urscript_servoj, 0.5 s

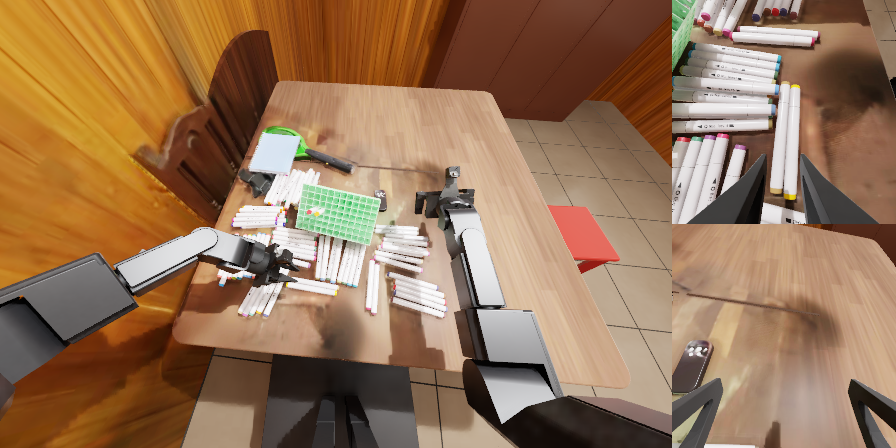R joints -6 8 -1 -86 1 0 34, 612 -277 144, 85 -11 -51, -4 -99 15, 99. L joints 24 -44 -60 88 19 -51 -10, 384 133 84, -8 -71 -70, -100 10 2, 27. Torso joints 20. Base. Camera 220 23 646, 50 0 -87, 0 -100 0
servoj([-0.1066, 0.1377, -0.0196, -1.5095, 0.0150, -0.0028, 0.5900]) # right
rq_move(2) # right
servoj([0.4161, -0.7738, -1.0428, 1.5281, 0.3288, -0.8910, -0.1727]) # left
rq_move(187) # left
set_torso([0.020])
set_base([0.000, 0.000, 0.0000])

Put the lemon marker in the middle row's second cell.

servoj([0.4075, -0.7737, -1.0668, 1.4984, 0.1734, -0.8903, -0.0343]) # left
rq_move(186) # left
set_base([0.000, 0.000, 0.0002])
